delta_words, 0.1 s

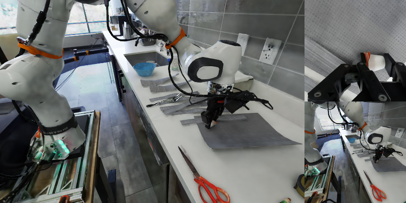R 239 457 498, 0 100 0, -81 0 -59, 35. Camera 475, -2 55 84, 100 4 0

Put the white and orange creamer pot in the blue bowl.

R right 0 tipaway 0 close 35
